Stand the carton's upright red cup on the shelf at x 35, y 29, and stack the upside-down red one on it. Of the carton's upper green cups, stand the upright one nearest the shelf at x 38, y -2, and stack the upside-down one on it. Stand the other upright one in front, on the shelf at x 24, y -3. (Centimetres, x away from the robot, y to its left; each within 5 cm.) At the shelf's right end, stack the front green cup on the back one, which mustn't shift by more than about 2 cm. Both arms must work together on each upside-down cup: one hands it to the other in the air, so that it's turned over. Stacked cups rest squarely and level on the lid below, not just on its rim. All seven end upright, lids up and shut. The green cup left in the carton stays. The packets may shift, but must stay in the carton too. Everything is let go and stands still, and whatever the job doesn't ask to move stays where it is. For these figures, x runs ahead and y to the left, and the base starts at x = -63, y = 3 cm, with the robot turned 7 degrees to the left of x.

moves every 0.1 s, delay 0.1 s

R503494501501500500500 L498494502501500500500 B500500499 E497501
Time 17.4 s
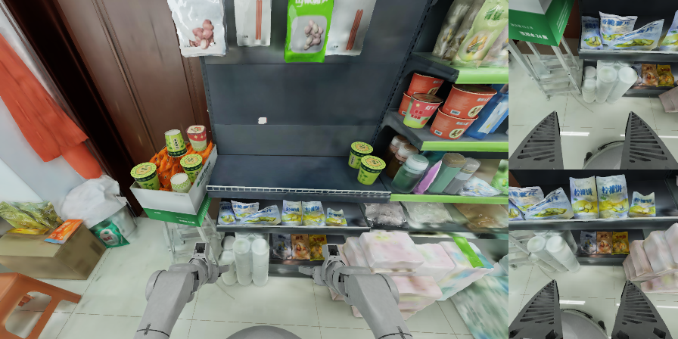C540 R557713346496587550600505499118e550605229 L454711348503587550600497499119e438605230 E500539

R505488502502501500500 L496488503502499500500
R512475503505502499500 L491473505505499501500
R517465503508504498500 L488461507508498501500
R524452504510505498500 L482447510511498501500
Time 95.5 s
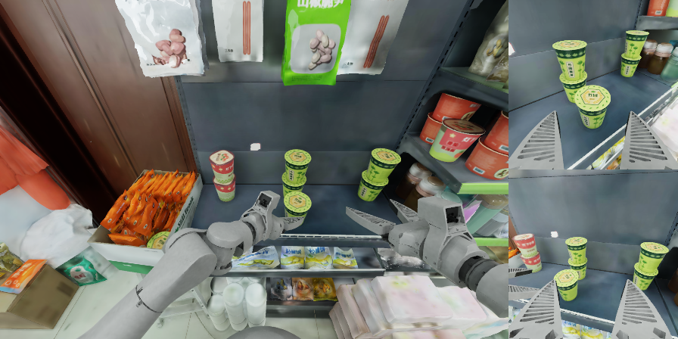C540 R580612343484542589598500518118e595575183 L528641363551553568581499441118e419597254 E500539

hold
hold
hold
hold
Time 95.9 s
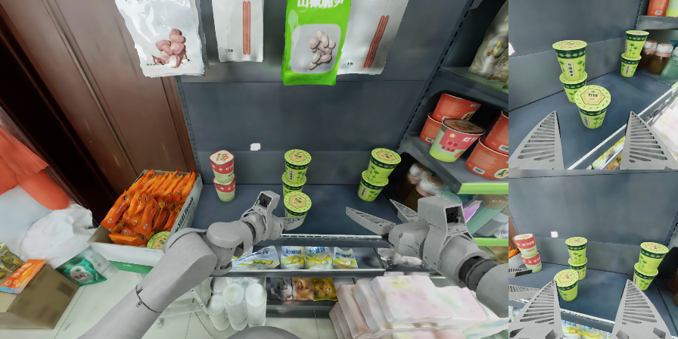C540 R580612343484542589598500518118e595575183 L528641363551553568581499441118e419597254 E500539

done
